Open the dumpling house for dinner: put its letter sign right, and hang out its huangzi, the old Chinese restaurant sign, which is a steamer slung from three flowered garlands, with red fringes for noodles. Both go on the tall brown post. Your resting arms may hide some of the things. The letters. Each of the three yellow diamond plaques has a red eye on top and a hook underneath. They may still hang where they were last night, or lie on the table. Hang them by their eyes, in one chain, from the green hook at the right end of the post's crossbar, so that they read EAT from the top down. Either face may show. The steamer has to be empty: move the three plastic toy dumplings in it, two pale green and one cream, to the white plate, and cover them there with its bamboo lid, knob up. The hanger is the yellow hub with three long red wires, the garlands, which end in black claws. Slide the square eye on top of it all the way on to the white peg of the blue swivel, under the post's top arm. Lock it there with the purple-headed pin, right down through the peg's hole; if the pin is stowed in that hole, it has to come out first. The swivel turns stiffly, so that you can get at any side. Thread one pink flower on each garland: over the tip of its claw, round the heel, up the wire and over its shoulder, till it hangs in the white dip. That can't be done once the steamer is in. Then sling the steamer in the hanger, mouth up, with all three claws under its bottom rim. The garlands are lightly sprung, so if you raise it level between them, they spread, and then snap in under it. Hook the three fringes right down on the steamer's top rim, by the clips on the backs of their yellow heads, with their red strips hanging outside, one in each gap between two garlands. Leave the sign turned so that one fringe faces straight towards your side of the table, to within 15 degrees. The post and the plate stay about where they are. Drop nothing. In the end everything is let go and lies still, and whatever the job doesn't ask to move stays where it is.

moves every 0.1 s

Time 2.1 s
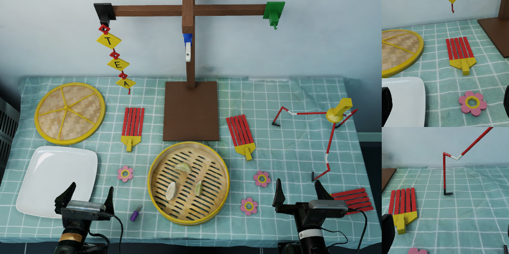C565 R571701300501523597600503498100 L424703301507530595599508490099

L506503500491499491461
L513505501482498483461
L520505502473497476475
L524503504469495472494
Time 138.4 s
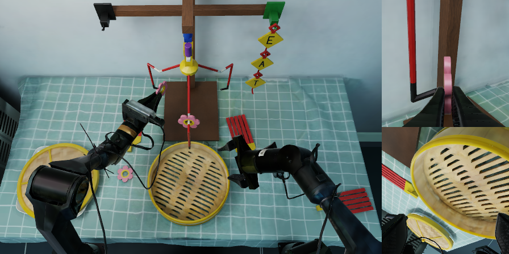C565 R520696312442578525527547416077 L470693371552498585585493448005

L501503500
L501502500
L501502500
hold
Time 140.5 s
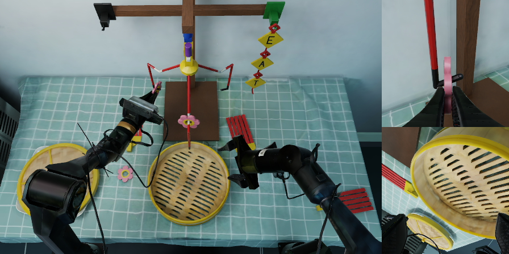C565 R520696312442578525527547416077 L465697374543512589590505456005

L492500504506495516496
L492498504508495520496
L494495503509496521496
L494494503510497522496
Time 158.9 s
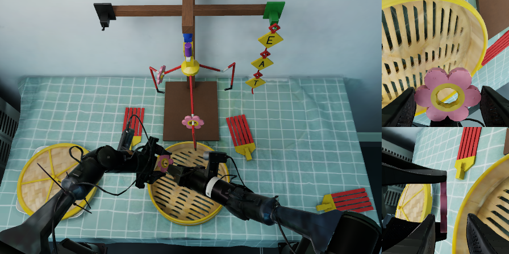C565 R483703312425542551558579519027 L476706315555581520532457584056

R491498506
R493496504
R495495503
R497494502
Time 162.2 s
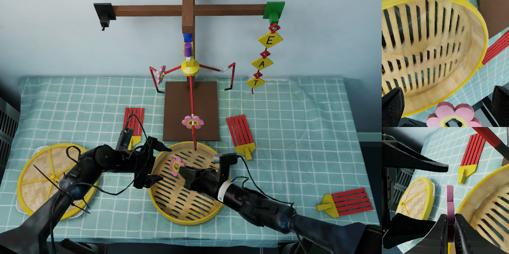C565 R493698309424535554559573536006 L475704314555582518533459585077

R566490505542497485495 L484478495501499500500
R562488526540504486495 L488485499
R554487543537510487495 L493491500
R544485560533512489495 L497497500
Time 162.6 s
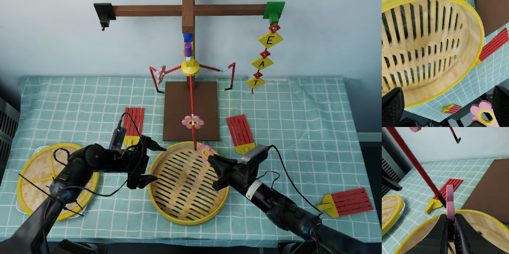C565 R513694319431520570571542557006 L472699313555581519533458585077

R539487569529513490495 L497498500
R535490573526512490495 L498498500
R532488574525511491495 L498498500
R527491562520509493495 L498498500
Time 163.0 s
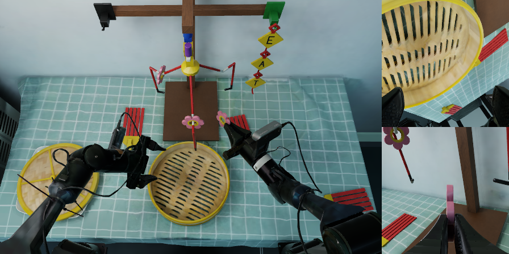C565 R525691343444506582582518554006 L472699313555581519532458585077

R522494550515507494495
R513497528509504497495
R506499513504501498495
R502500504
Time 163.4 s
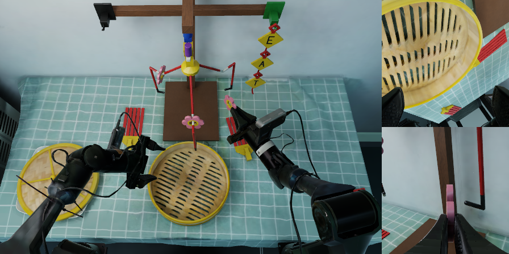C565 R529690353447500585585510552006 L472699314555581520532458585077

hold
hold
hold
hold
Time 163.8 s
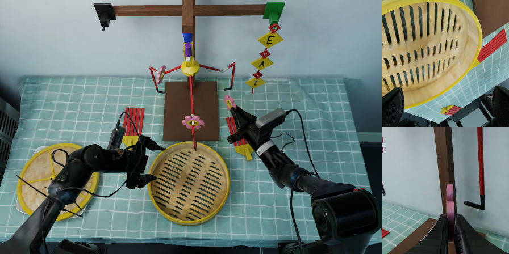C565 R529690353447500585585510553006 L472699314555581520532458585077

hold
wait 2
R499505508500502500495
R498510516500503500495
R495511521500503499495
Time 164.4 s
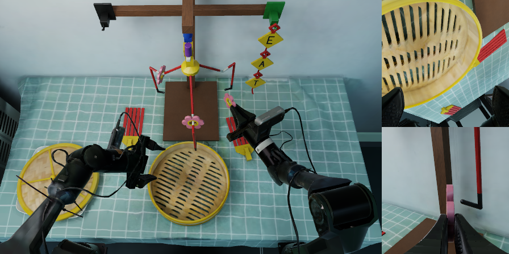C565 R529692356448501586585509551006 L472699314555581520532458585077

R493509521
R494505513
R494502511
R494501510
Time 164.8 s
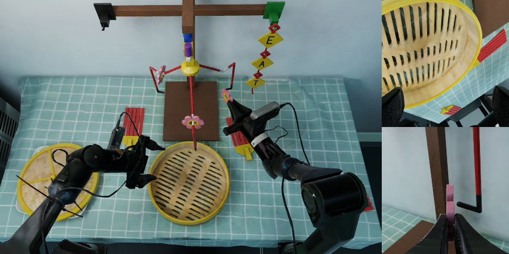C565 R527694361449500586586509551006 L472699314555581520532457585077

R493501511
R495503507
R495503506
R495503506
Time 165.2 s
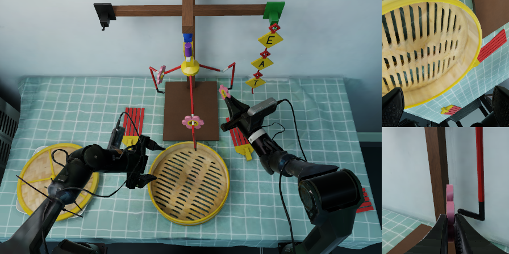C565 R526693364449499586586509551006 L472699314555581520532457585077

R494502507
R494502507
R495502506
R497503504
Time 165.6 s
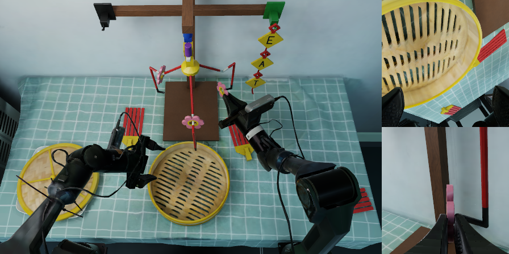C565 R524693366449499586586509551006 L472699314555581520532457585077

R498503502
R499503500
R499503500
R499503500
R499503500
R499502500
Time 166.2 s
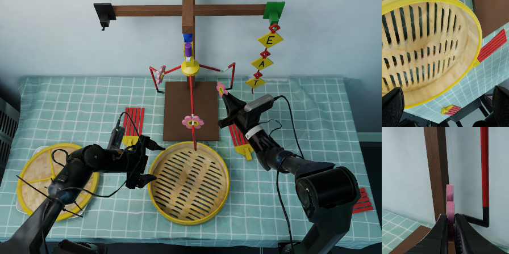C565 R524694367450500586586509550006 L472699314555581520532457585077

hold
hold
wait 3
R501501501500500499495
R502502502499499498495
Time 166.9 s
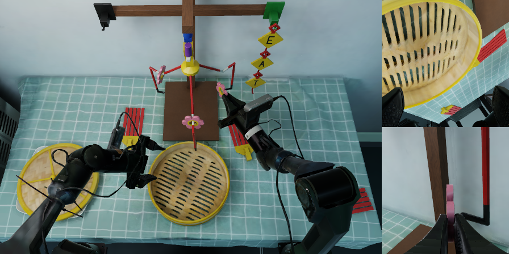C565 R524694367450501586586509550006 L472699314555581520532457585078

R505502503499499496495
R507502504499499495495
R508501504499499494495
R508499504500499494495
